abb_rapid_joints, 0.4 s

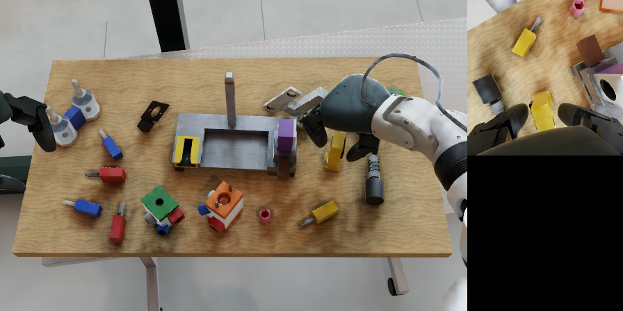R joints -74 -48 85 44 -6 -36 0, 360 -120 133, -21 14 -97, 49 87 1, 34, tips -27 56 124, -25 96 121, -53 37 50. L joints -33 62 10 19 7 -4 -68, 279 261 248, -34 -59 -73, 92 -37 -13, 51, tips 22 50 121, 24 109 118, 49 35 46. Camera 1 3 803, 46 3 -89, 1 -100 -3
T_ROB_R: MoveAbsJ [-74.1,-48.2,84.7,44.4,-6.1,-35.6,0.0], vmax, fine, tool0;
T_ROB_R: g_MoveTo 33.8;
T_ROB_R: Set_thumb [-26.9,56.4,124.3];
T_ROB_R: Set_index [-24.8,96.4,121.4];
T_ROB_R: Set_middle [-52.5,37.0,50.2];
T_ROB_L: MoveAbsJ [-33.3,62.4,10.2,18.6,6.8,-4.0,-68.3], vmax, fine, tool0;
T_ROB_L: g_MoveTo 51.0;
T_ROB_L: Set_thumb [22.0,50.2,120.7];
T_ROB_L: Set_index [23.6,109.0,118.4];
T_ROB_L: Set_middle [49.1,34.7,46.5];

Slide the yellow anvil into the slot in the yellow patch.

T_ROB_R: MoveAbsJ [-73.8,-47.4,85.1,45.2,-6.7,-36.1,-0.5], vmax, fine, tool0;
T_ROB_R: g_MoveTo 23.6;
T_ROB_R: Set_thumb [-26.5,59.0,123.9];
T_ROB_R: Set_index [-24.6,95.9,121.3];
T_ROB_L: g_MoveTo 56.0;
T_ROB_L: Set_thumb [21.9,50.5,120.7];
T_ROB_L: Set_index [23.6,108.9,118.4];
